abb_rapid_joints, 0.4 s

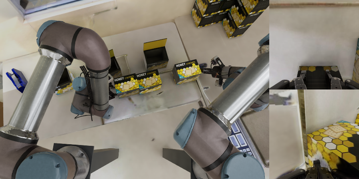R joints 47 -8 98 -160 -44 -57, 555 -383 45, 38 66 -65, -19 74 65, 0. L joints 76 -2 117 -221 -114 55, 414 163 39, 12 -48 -87, 97 25 0, 43. Camera 76 -2 1160, 30 3 -95, 0 -100 -3
T_ROB_R: MoveAbsJ [47.3,-8.4,97.5,-159.7,-43.7,-56.9], vmax, fine, tool0;
T_ROB_R: g_MoveTo 0.1;
T_ROB_L: MoveAbsJ [76.4,-2.4,116.9,-220.9,-114.5,55.0], vmax, fine, tool0;
T_ROB_L: g_MoveTo 43.0;

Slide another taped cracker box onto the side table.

T_ROB_R: MoveAbsJ [47.3,-8.4,97.6,-159.7,-43.7,-56.9], vmax, fine, tool0;
T_ROB_L: MoveAbsJ [71.7,-2.6,115.4,-221.5,-113.1,50.1], vmax, fine, tool0;
T_ROB_L: g_MoveTo 43.6;
